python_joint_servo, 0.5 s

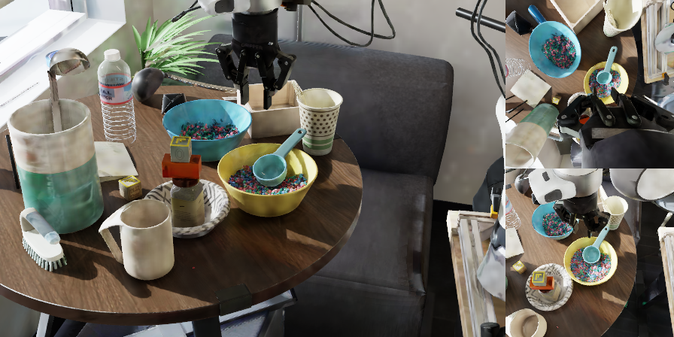R joints 19 -9 -11 -111 -3 101 -63, 508 58 185, -1 -1 -100, -96 29 1, 39. Camera 361 1142 730, 12 -84 -53, -99 -14 0
arm.servo_j([0.334, -0.156, -0.188, -1.938, -0.061, 1.769, -1.096])
arm.gripper.move(0.039)

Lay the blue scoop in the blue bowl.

arm.servo_j([0.282, -0.326, -0.209, -2.206, -0.086, 1.890, -0.993])
arm.gripper.move(0.040)
